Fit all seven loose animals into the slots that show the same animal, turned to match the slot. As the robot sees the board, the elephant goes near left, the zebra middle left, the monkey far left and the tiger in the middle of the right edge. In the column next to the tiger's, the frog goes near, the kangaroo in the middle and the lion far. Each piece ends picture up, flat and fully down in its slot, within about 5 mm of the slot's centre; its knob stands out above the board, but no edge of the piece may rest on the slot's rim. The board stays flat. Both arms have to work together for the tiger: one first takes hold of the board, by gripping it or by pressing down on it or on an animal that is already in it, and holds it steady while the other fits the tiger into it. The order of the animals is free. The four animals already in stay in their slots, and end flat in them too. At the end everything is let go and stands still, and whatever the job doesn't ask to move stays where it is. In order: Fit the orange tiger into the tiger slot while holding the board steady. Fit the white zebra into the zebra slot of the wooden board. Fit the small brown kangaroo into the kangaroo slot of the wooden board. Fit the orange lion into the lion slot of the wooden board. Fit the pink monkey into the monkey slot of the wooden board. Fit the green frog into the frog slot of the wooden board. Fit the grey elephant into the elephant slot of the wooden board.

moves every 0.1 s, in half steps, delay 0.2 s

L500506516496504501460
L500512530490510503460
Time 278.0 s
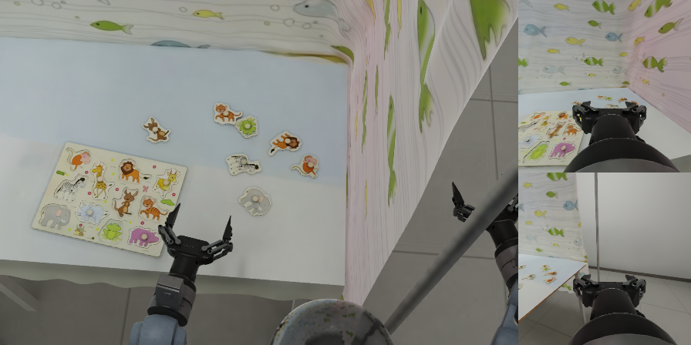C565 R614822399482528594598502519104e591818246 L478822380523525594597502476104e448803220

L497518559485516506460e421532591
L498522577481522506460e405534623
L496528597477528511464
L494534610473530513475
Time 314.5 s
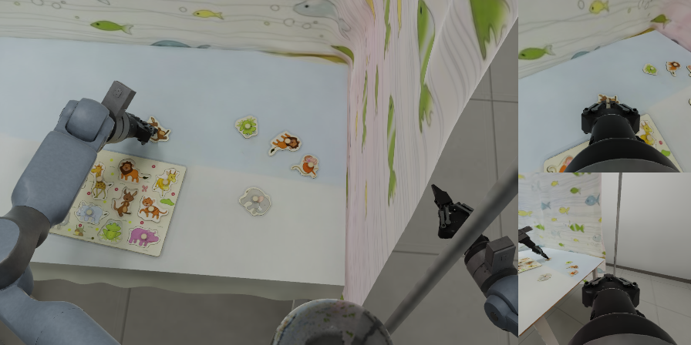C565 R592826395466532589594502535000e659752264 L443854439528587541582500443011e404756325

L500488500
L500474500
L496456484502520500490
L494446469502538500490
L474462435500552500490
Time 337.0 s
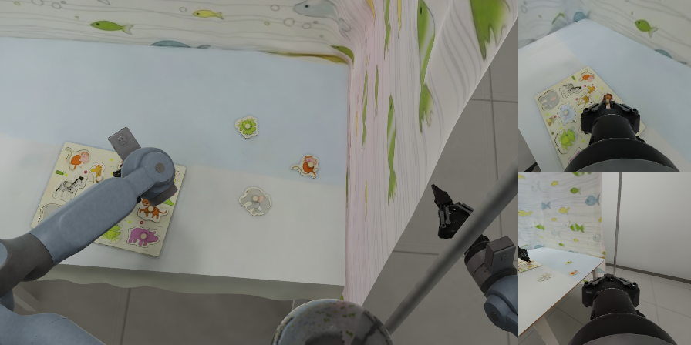C565 R592826395466532589594502535000e659752264 L430852412470586540580500560011e398756317

L500504498
hold
hold
hold
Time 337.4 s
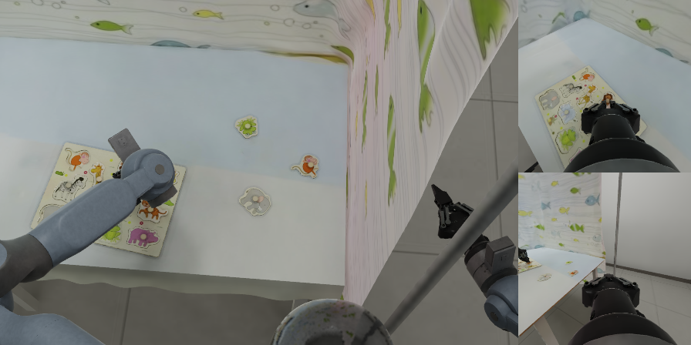C565 R592826395466532589594502535000e659752264 L430853412470586540580500560011e398756317

hold
L500500502500500500517
L500498502500500500517
L500496502500500500514
L501490504500500500505
L502472504500502500500
L503454506
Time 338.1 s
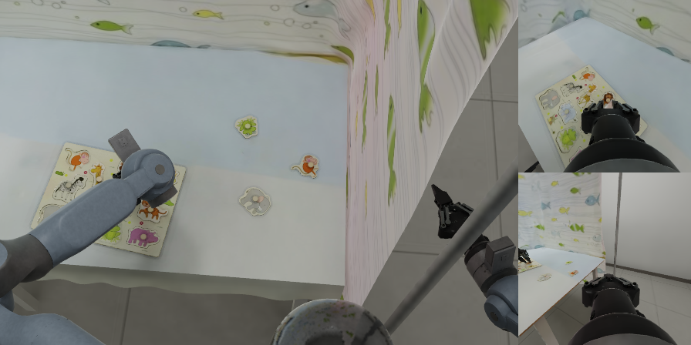C565 R592826395466532589594502535000e659752264 L430853411470587539580501560026e398756317

L541452507504510498500
L577460504502518498500
L615476502502526500500
L633486503502526500500
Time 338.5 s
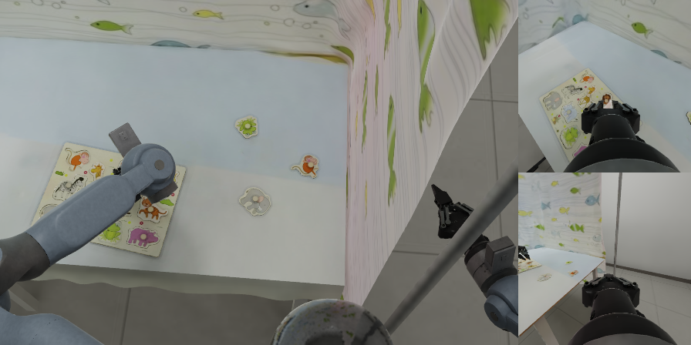C565 R592826395466532589594502535000e659752264 L436846411472587540584501555027e399755318

L641496498502528500500
L635494501502528500500
L633494499502526500500
L633492501502526500500e554530544
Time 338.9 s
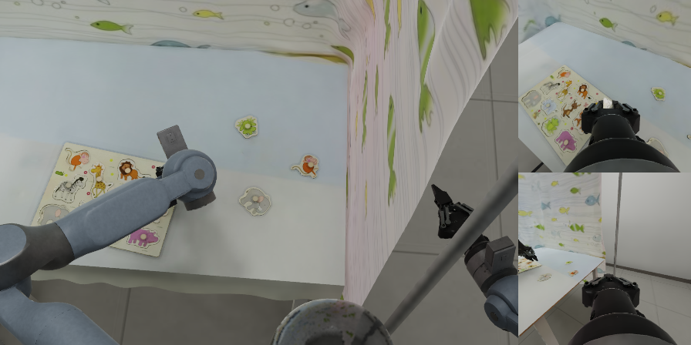C565 R592826395466532589594502535000e659752264 L459846411479587545591501540027e405757325

L633494499502526500500e558530543
L633496497500526498500
L631496500500526500500
L628494504502524500500
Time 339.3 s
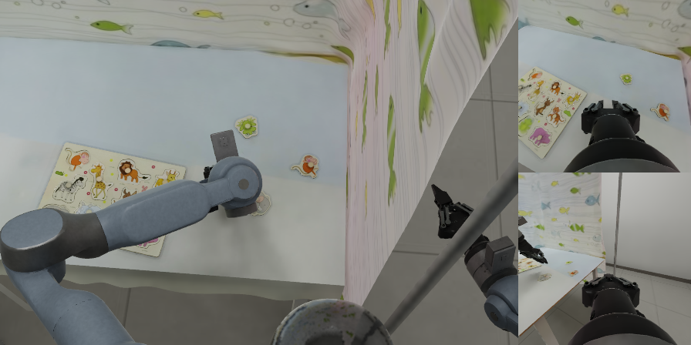C565 R592826395466532589594502535000e659752264 L490845409490587548598501520027e418763336

L628494504502524500500
L628494504502524500500
L614496508502522500500
L596498508502520500500
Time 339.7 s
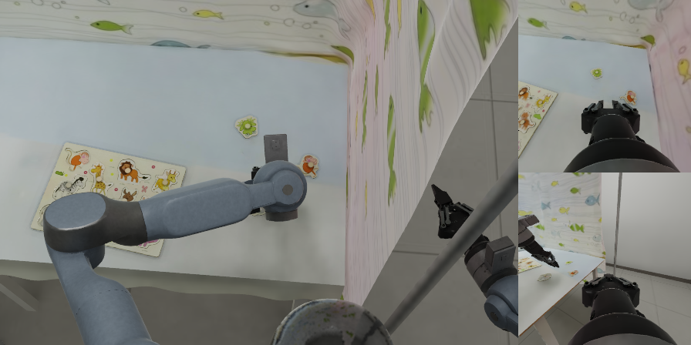C565 R592826395466532589594502535000e659752264 L517845409499587549600500502027e432766344

L556508515502512500500
L535516520
L510512517
L503502508
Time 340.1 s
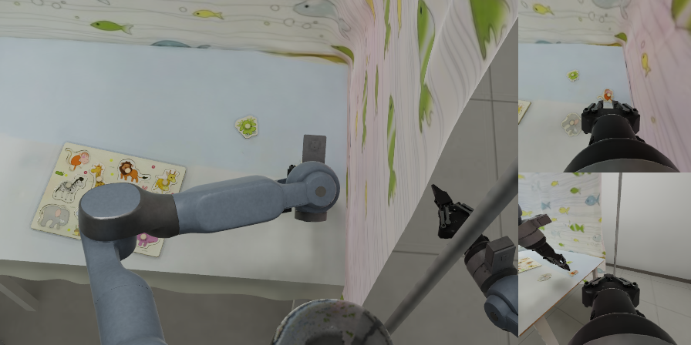C565 R592826395466532589594502535000e659752264 L531847410504587549600500492027e443767348

L499496504
L499496504
L499496504
L499496504
L501496504
hold
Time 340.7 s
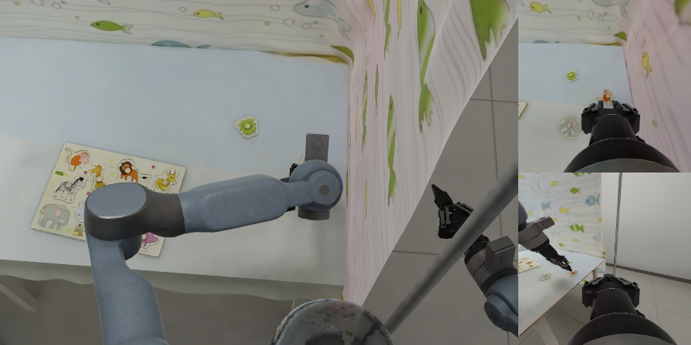C565 R592826395466532589594502535000e659752264 L532848411503587549600500492027e444767348

hold
L502510512
L505524524
L501532526
L499534522
L498524514
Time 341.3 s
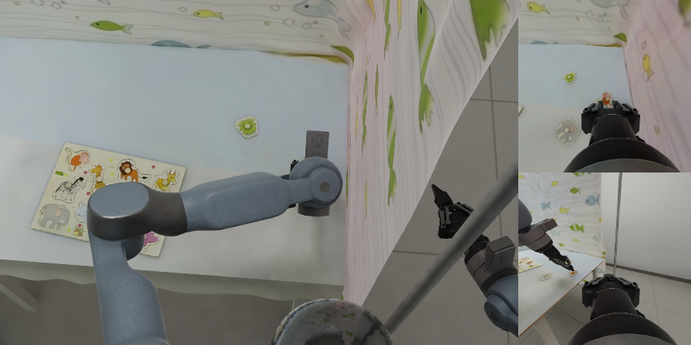C565 R592826395466532589594502535000e659752264 L533850414504587550600500492027e445768348

L499514508
L500506502
L500504500
L500504498500500502474
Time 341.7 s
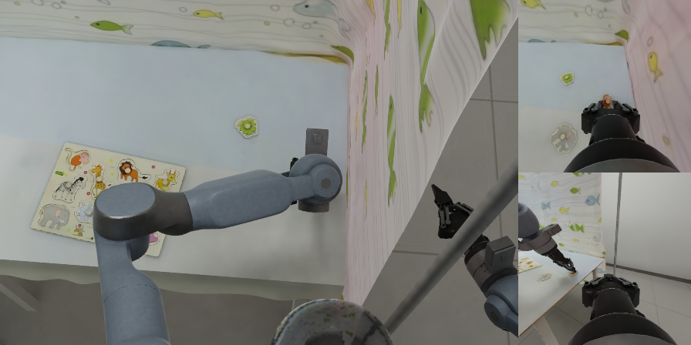C565 R592826395466532589594502535000e659752264 L533853417504587550600500493027e447769348

L500504498500500502474
L500504498500500500483
L500502498500500500490
L500502498500500500490
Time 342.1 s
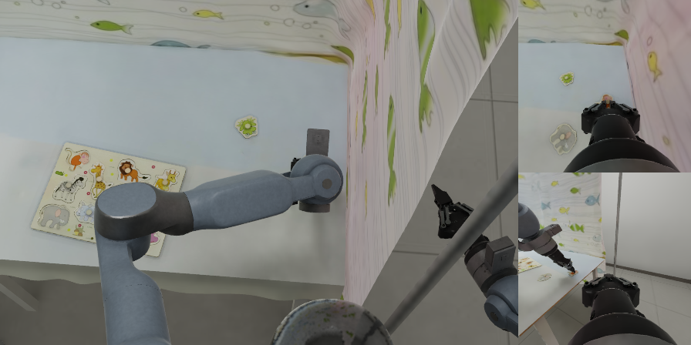C565 R592826395466532589594502535000e659752264 L533853417504587550600500492011e448769349

L500502498498500500490
L500490498
L500476498
L480456501500508500490
L460440503502514500490
L418458506502518498490
